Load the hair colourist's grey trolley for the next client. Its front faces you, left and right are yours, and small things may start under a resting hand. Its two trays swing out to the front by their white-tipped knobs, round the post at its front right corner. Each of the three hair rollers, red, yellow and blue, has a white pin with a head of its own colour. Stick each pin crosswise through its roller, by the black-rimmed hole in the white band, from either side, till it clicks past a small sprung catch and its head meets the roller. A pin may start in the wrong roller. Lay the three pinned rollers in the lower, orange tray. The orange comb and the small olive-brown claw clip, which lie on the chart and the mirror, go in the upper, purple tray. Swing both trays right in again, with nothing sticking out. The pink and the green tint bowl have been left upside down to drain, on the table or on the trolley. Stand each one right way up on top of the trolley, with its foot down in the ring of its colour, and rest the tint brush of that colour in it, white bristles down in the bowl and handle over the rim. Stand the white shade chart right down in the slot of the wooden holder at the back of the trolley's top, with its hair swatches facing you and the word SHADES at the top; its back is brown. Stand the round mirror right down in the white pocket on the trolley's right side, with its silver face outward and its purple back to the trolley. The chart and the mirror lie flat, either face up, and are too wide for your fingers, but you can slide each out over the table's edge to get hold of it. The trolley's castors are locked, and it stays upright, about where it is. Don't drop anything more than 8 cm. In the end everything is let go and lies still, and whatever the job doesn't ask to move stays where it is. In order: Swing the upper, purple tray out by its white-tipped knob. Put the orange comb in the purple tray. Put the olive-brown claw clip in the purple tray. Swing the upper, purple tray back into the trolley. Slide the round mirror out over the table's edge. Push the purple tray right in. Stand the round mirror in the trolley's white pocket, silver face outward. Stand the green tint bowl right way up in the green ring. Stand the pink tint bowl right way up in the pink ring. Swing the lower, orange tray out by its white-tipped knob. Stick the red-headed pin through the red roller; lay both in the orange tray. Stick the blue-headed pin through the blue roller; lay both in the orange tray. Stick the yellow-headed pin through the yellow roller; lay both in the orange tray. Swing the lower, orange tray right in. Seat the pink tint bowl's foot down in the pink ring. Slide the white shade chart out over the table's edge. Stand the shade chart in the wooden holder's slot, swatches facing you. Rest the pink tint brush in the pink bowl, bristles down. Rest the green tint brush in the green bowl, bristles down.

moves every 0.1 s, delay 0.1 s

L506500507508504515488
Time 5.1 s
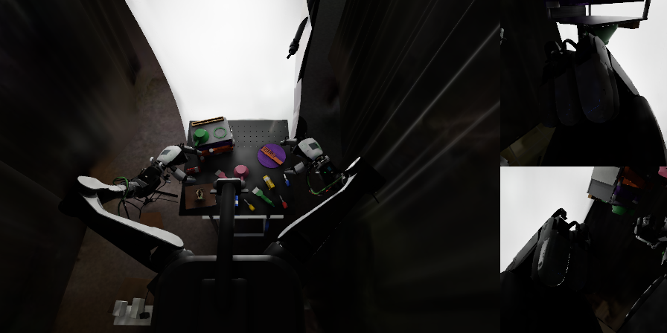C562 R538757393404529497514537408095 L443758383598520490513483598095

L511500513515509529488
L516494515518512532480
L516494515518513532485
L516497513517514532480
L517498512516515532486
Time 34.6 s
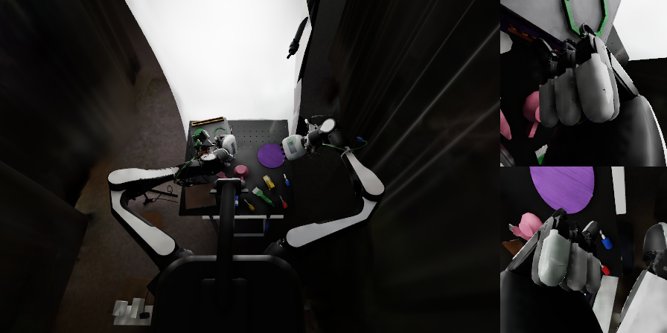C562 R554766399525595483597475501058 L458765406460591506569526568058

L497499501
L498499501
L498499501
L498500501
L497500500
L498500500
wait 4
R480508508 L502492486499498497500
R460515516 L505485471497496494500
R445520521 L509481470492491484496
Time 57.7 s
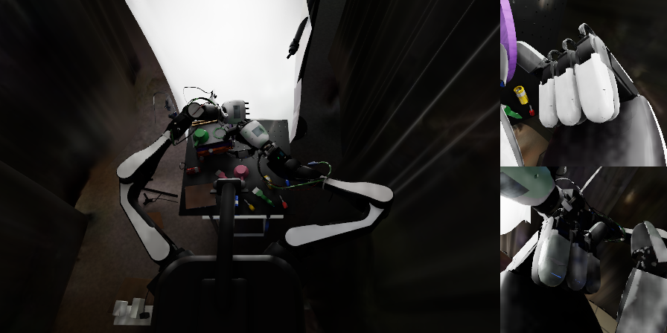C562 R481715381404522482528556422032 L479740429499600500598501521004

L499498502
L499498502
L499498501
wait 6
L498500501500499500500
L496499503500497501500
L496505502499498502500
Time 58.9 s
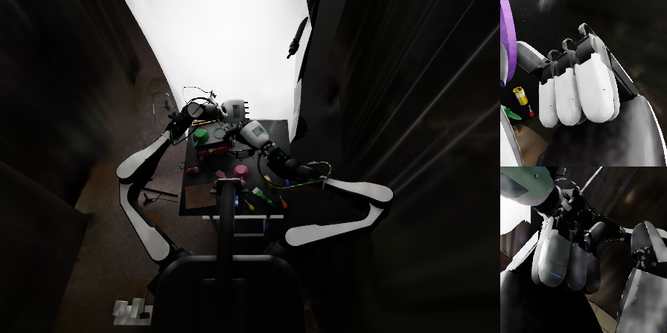C562 R481715381404522482528556422032 L478740429499600500597501523004

L498511501
L499516499
L499519499
L499518499
L499515499500499499500
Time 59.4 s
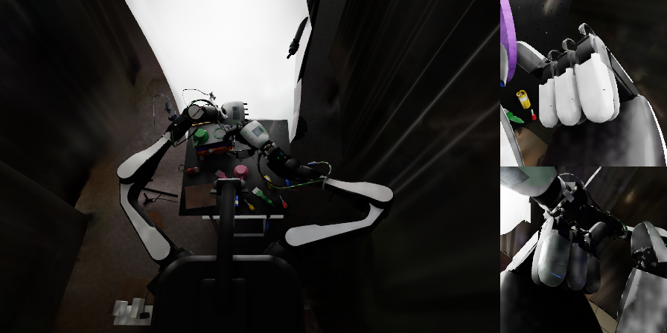C562 R481715381404522482528556422032 L478745430498600500597502523004

L499512499
L499508499
L499507498499500499500
L499509499
L498510499499500499500
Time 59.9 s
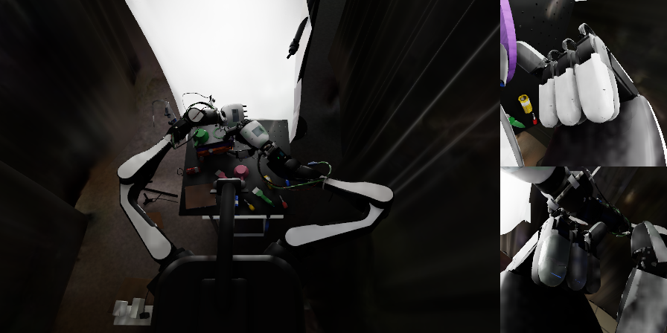C562 R481715381404522482528556422032 L477748431500600501597500524004

L499510498500500499500
L500507498
L498504499
L499503499
L499502499
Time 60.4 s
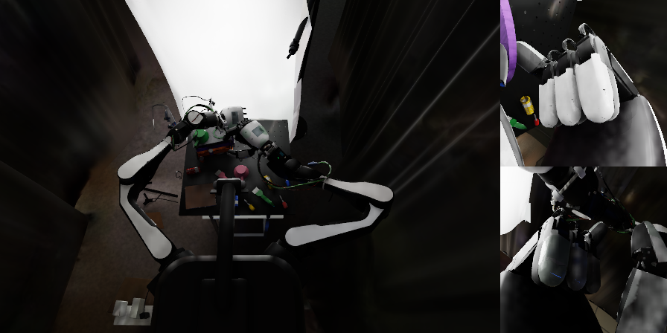C562 R481715381404522482528556422032 L477751430501600501597499524004

L499502500
L499502499
L499502499
hold
L499500500499500500530
L499500501499500500530
L499485500500500500520
L499471499500500499513
L499464501501501499508
L485478497497500499517
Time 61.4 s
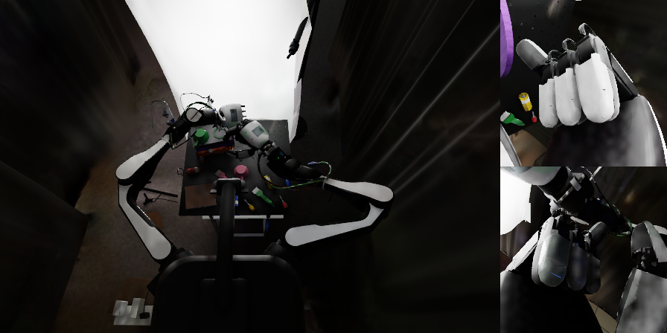C562 R481715381404522482528556422032 L476743430502600501597498526022

L471493493493500499516
L462500493492499499513
L460501493492498499521
L459502493492498499519
L462502493492499498514
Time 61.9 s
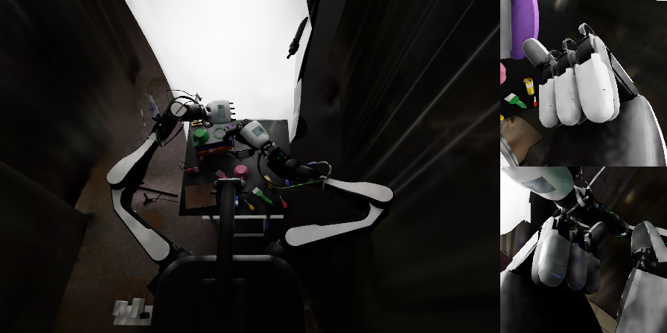C562 R481715381404522482528556422032 L462742426503599489597499525041

L471502495494499499509
L476501496495499499519
L480500496495499499518
L482500496495499499514
L484500497497499499509
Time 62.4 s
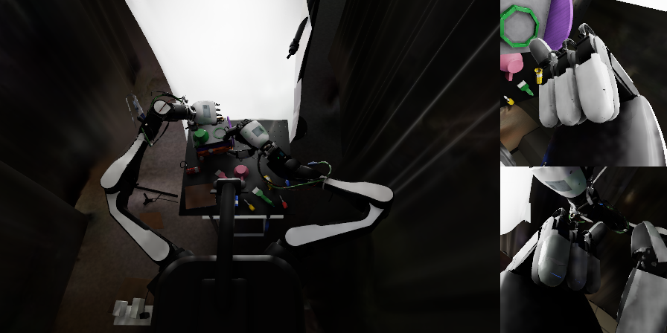C562 R481715381404522482528556422032 L451742423505598480596500526057

L487500498497500499506
L490500498497500499505
L492500499
L493500498498500500500
L492500498
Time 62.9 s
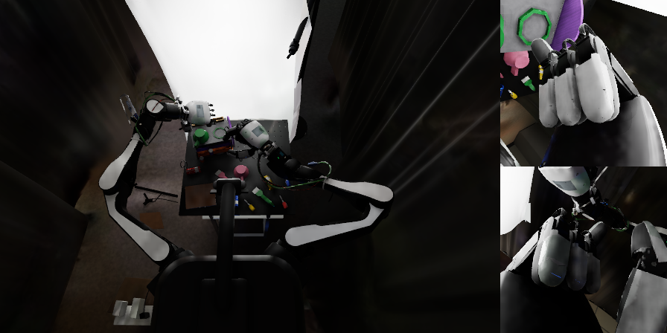C562 R481715381404522482528556422032 L446743422506597477596500527059

L492500499498500499500
L494500499
L497500499
hold
hold
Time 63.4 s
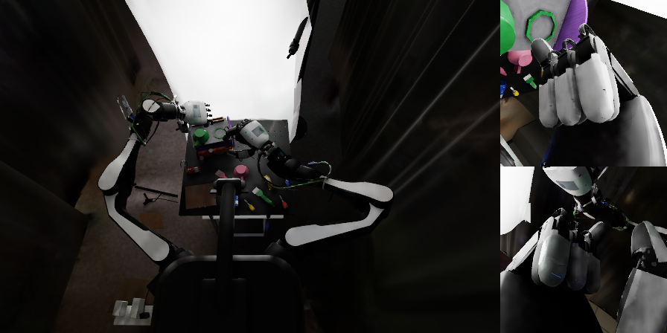C562 R481715381404522482528556422032 L443743422507597475596500527059

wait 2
L503507499500499500500
L506513498
L505515498500498500500
L503510497
L501508498
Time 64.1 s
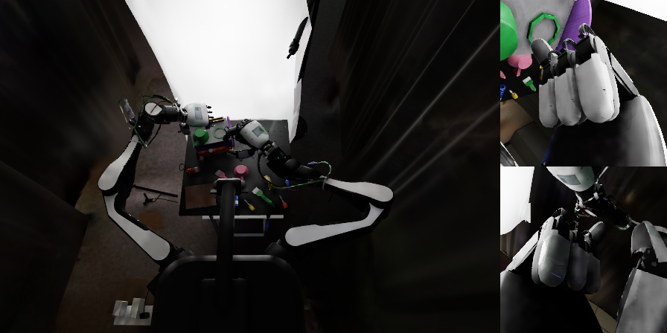C562 R481715381404522482528556422032 L445747421508596475596499529059

L500508499
L500509498
L501509498
L501508498
L500508498
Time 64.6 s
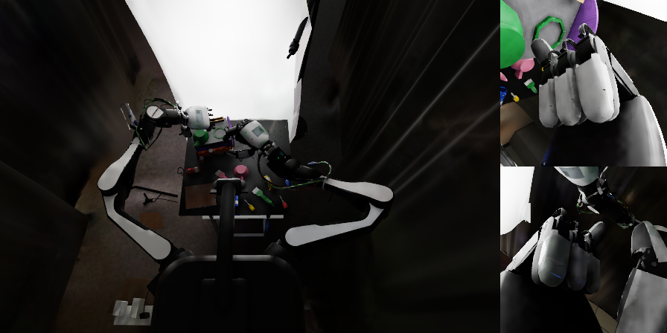C562 R481715381404522482528556422032 L445750421508597475596499529059

L500506499
L500503499500499501460
L500501500500499501460
L501500500500500500460
L500500500500500500461
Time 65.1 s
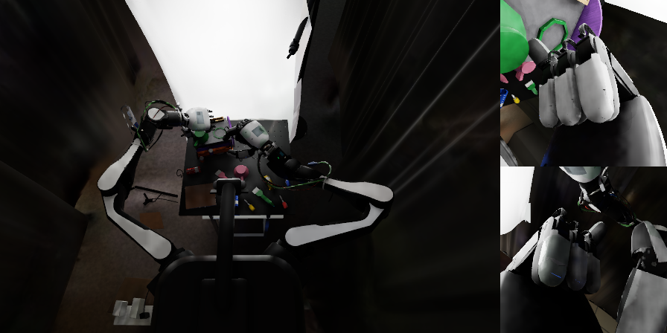C562 R481715381404522482528556422032 L445752420509597475595499530043

L500500500500500500461
L501500500500500500461
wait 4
L502483497497498496490
L504466493495495491490
L508469486490489481490
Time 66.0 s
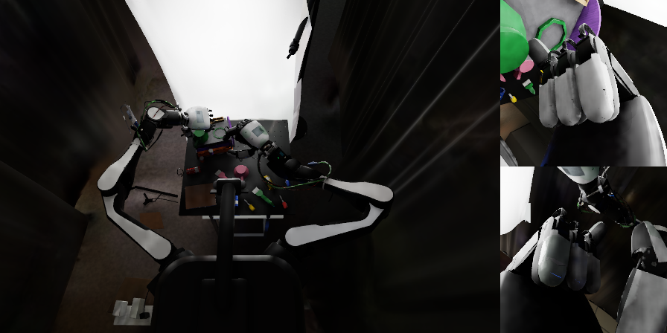C562 R481715381404522482528556422032 L446747419514595471594496534043

L509482482486484474490
L508492478482481471490
L506496476480479470490
L508495475480479469490
L509495474479479469490
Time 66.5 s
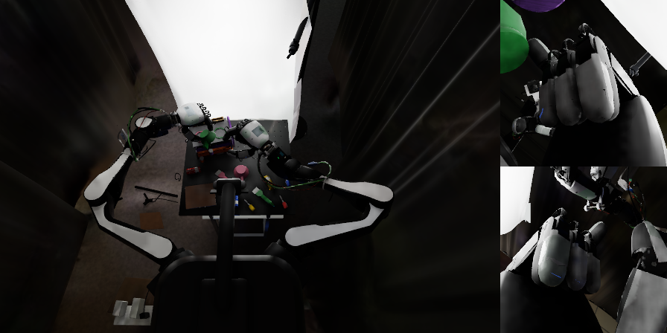C562 R481715381404522482528556422032 L454739409567563462568465564043

L510495472478479469490
L512494470477479467490
L514494468476479465490
L515493467474477462490
L516492466473476460490
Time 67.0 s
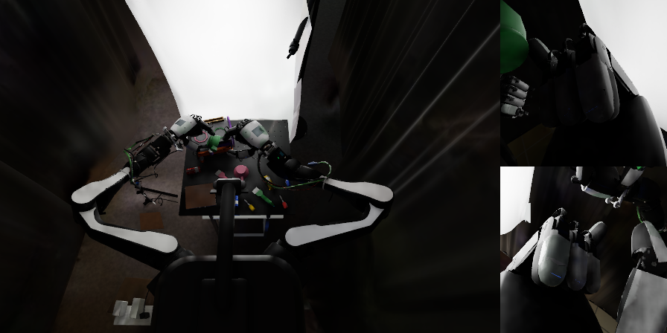C562 R481715381404522482528556422032 L460737399596512476527465590043

L517492466473474459490
L517493466473474460490
L518493466475476461490
L513496477486488478490
L508500489495498492490
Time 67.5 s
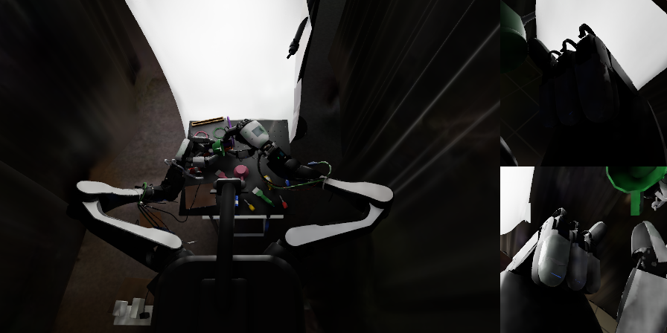C562 R481715381404522482528556422032 L467734385588455517480499598043

L502499498
L498499502
hold
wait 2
R497506495500501500500
R495511491
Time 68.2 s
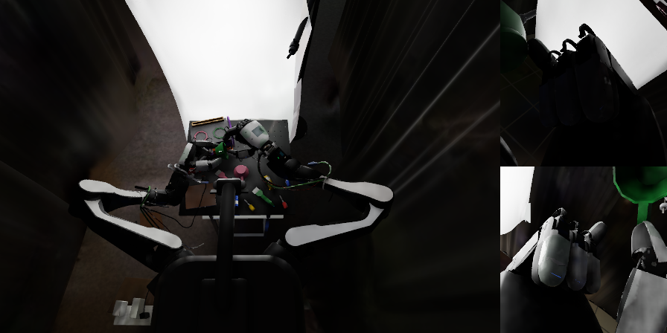C562 R481715381404523483527556422032 L468734385587454517481498598043

R493512489499501500500
R491509494
R491505497
R491504499
R492504500
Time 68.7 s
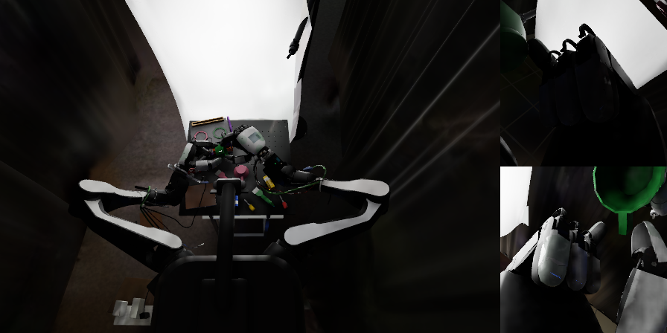C562 R477720378404523483527555421032 L468734385587454517480498598043

R492503500
R492503500
R494503500
R496502500499500501465
R499501501500500501465
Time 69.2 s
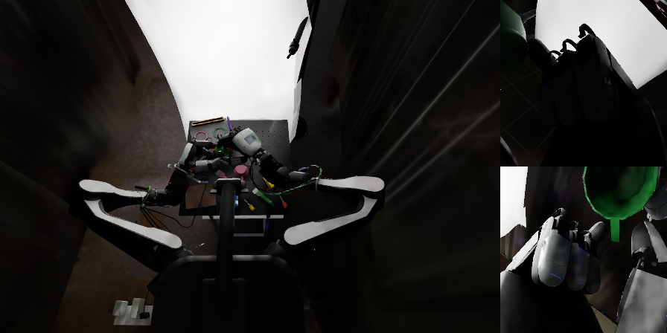C562 R474721377404522482527555421023 L468734385587454517480498598043

R500500501500500500481
R501500502500501500494
R501500502500501500494
R501500501500500500494
hold
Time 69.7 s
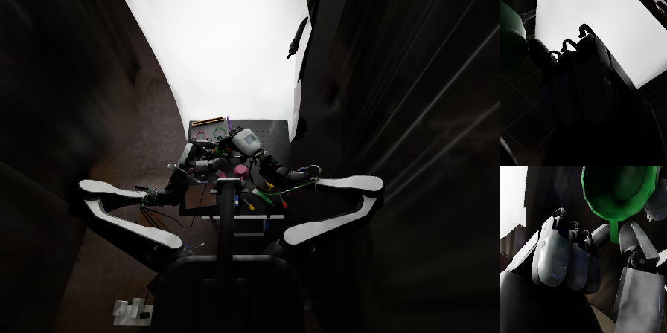C562 R474721377404522482527555421010 L468734385587454517480498598043

hold
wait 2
L500500500500500500528
L500500500500500500528
L482496497500500500522
L465492493500500501513
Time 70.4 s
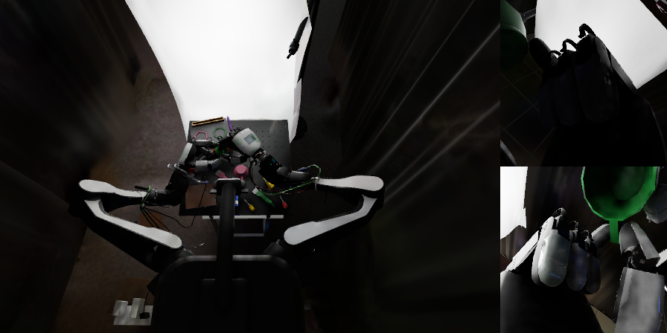C562 R474721377404522482527554421010 L467732384586451516482499598055

R495500512507498490495 L456494485501499504508
R491501526514495480495 L455495478501498504506
R489502532516493476495 L460498470501499503505
R488505532515494474495 L463500466501500503500
R486507530513494472495 L478501478501500503500
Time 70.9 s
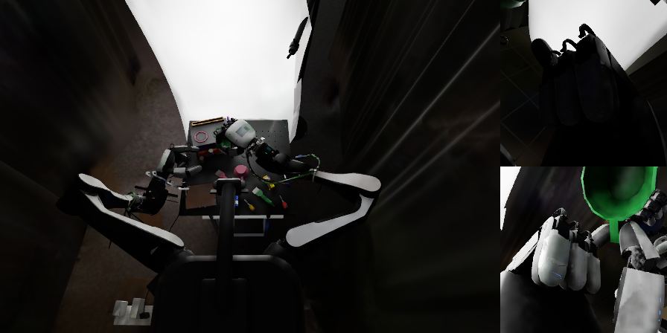C562 R472724389417554486549558435010 L446731373586451518479498598059

R484506528510493472495 L493502492500500503500
R482515529509492468495 L501499498
R481525532510493463495
R481533528508494464495
R481537524507495465495
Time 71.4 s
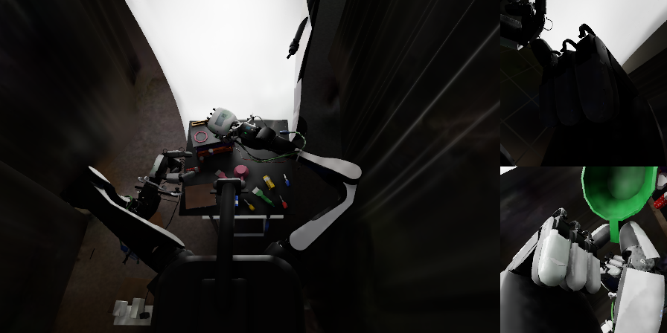C562 R468734406460592494580531448010 L444731371587454518479498598059

R481538522505495466495
R480538522504496467495
R482523510501497481495
R485509499500497493495
R491502495
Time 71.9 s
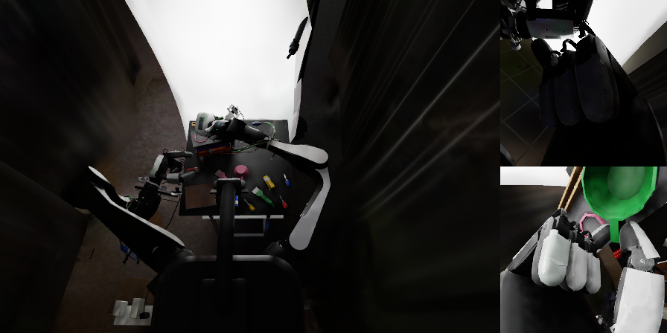C562 R463748413500600498588499453009 L444731371587454518479498598059

R497498499
hold
hold
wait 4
R499504500
R499507500
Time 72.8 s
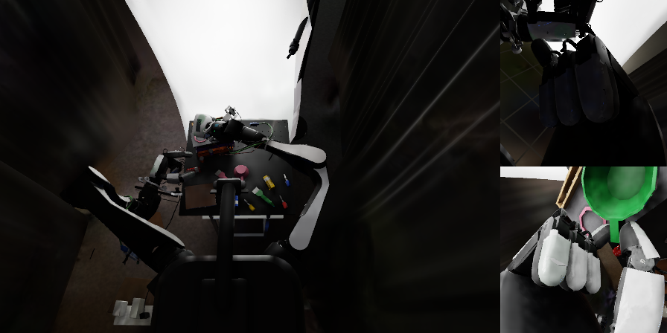C562 R462747414500600500589499454009 L444731371587454518479498598059

R499509499
R499510499
R499510499
R499508498
R498506498
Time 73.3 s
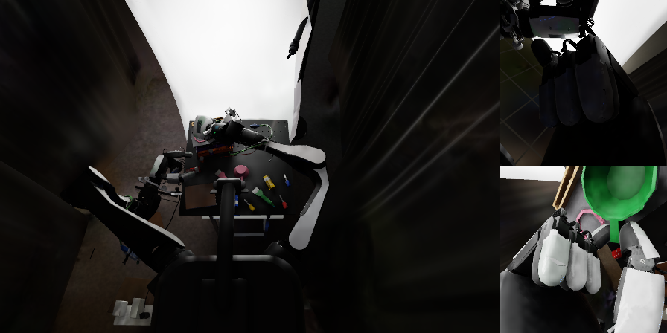C562 R462751414500600500588500453009 L444731371587454518479498598059

R499503499
hold
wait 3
R497501498
R495500497
R496502497
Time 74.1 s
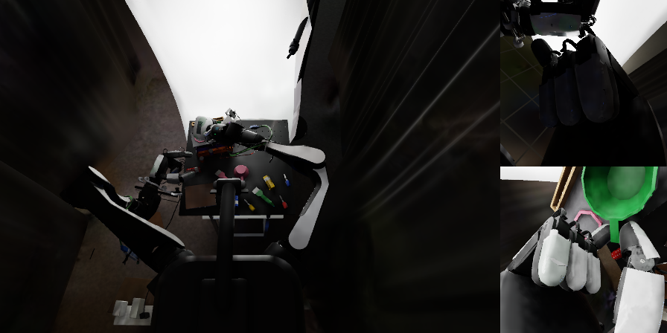C562 R462751413500600500588500453009 L444731371587454518479498598060

R498505498
R499504499
R500503500
R500502500
R500502499
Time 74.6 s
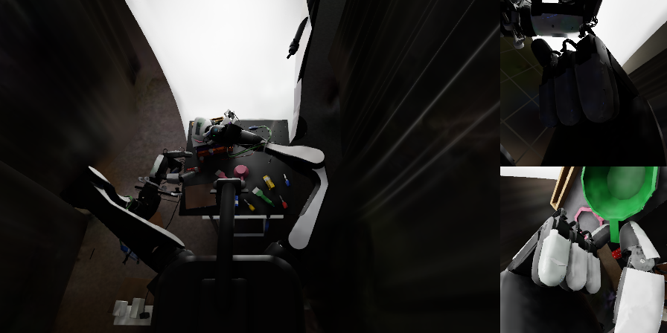C562 R461752413500600500589500454009 L444731371587454518479498598060

R500502499
hold
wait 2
R500500500500500500515 L509510498494513500496
R500500500500500500515 L519519495488526500500
R501479499500501501511 L521526496486531503490
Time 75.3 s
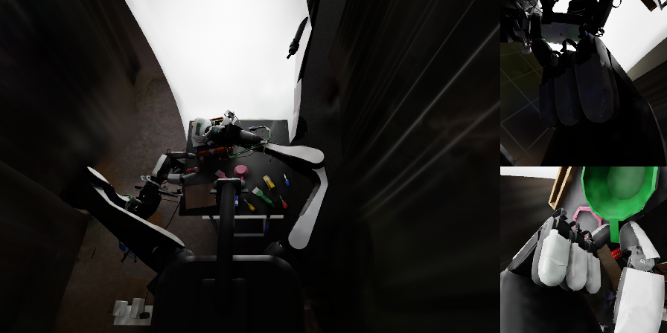C562 R461752413500600500589500454011 L449733369588452505498506600060

R502457499500501501507 L521527498486531503491
R519468489503502517524 L522528498486531503486
R537491479505504534523 L523530499487531503489
R557520479500501527530 L524531498488531502486
R565531487498496516524 L526531498488531501490
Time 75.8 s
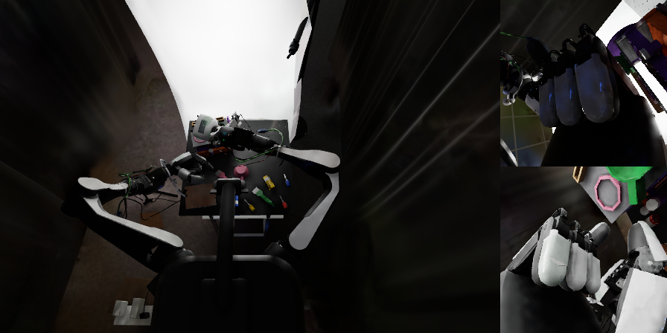C562 R466745404470595500585527455031 L459744366581448472549532581042

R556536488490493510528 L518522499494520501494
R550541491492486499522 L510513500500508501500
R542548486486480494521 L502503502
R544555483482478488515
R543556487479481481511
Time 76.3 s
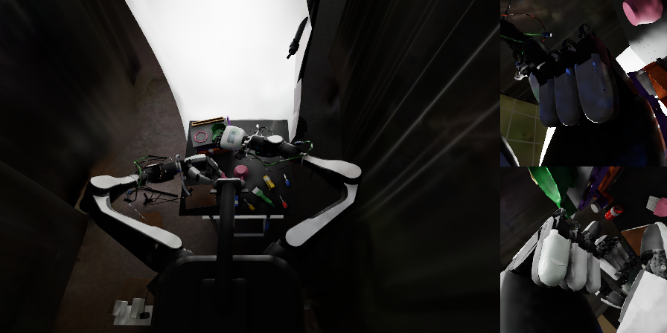C562 R484761397465589470590523464056 L464749366576447461561537570037

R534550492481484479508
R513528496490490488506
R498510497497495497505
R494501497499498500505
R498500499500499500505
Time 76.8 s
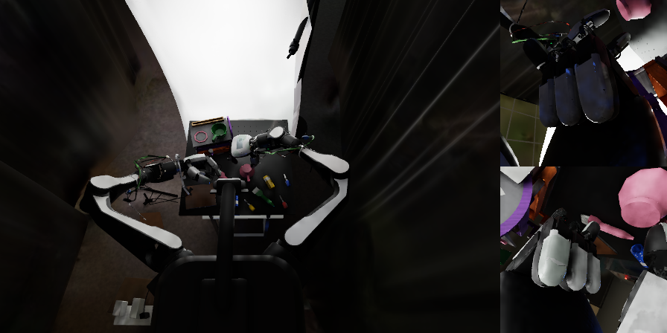C562 R493775395488587452597499474059 L464749366576447462561537570037

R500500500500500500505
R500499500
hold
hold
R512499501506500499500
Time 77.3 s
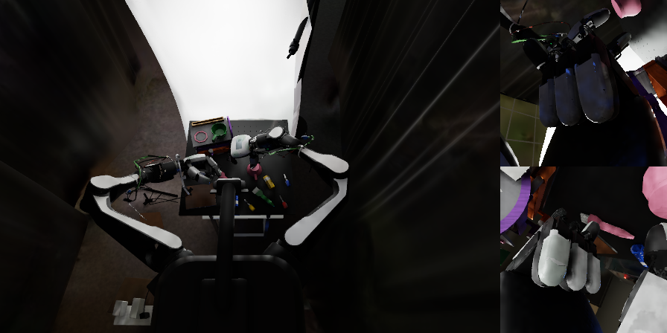C562 R493775395488587452597499474060 L464749366576447461561537570036

R521499501510500497500
R526499500510501497500
R520499502507502498500
R517500501505502498500
R515500501505501498500
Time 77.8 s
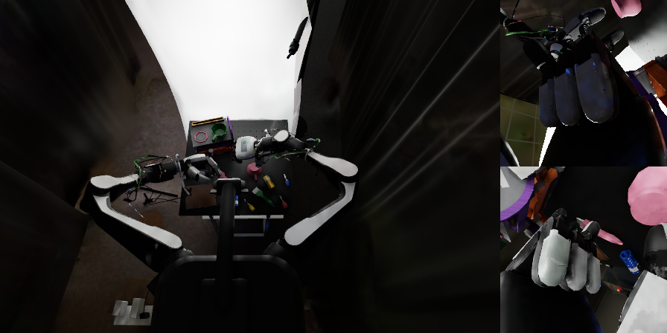C562 R500774396490593465597501475060 L464749366576447461561537570036

R514500499504501498500
R513500500504501498500
R512499501504501498500
R511499500504501499500
R510500500504501499500
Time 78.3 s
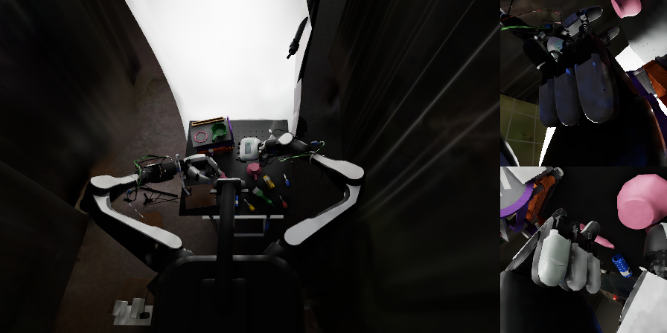C562 R504774396493596472597500476060 L464749366576447461561537570036

R511501500503501499500
R507500500
R504500500
R502500500
hold
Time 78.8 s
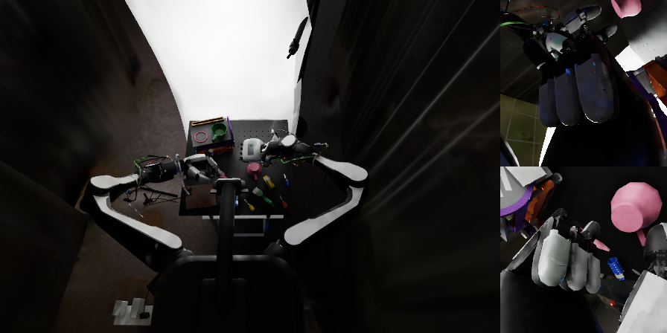C562 R507774396493597475597500475060 L464749366576447461561537570036

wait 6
R498508500
R496514500
R494516498
R493510498
R494509498
R496508499
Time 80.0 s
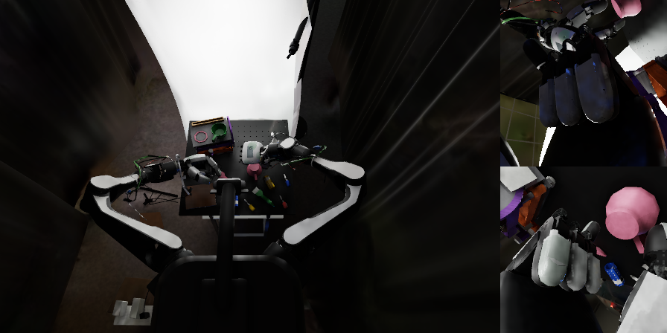C562 R506779395493597475597501475060 L464749366576447461561537570036

R497509498
R497509498
R497509498
R497508498
R497506499
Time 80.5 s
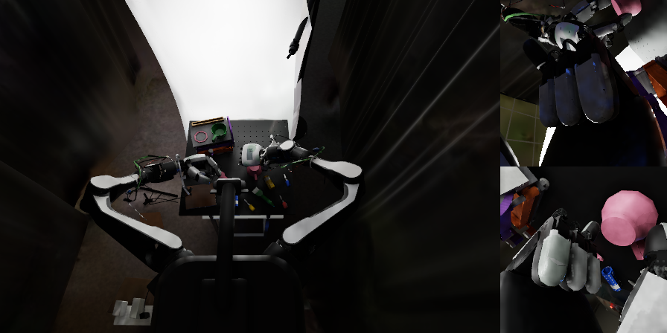C562 R505783395493597475597500475060 L464749366576447461561537570036

R497503499500500500460
R498501500500500500460
R498501500500500500460
R498501500500500500460
R498501500500500500460
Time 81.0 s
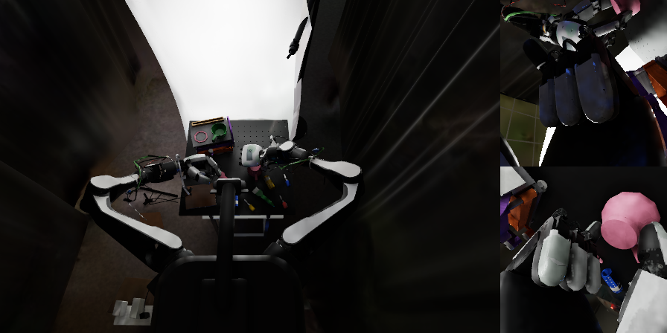C562 R505783395493597475597500474046 L464749366576447461561537570036

R498501499500500500460
hold
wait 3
R497481500498502504490 L498477505512494504500
R493461499496504508490 L497455511524487508500
R486456501493509519490 L492441515531482509500
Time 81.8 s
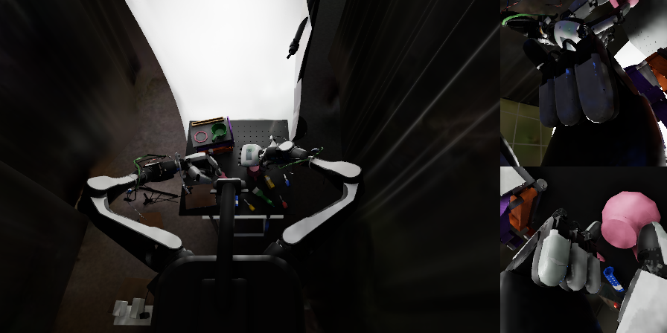C562 R503779393489595471596503472044 L465744368581459458555529578036

R483461504490515529461 L488444516532481510500
R481467501484519534461 L488454515531481510500
R480470501482520535461 L490461514531481510500
R477468500482519537490 L492471512529481508500
R474468499481519538490 L494478510529482507500
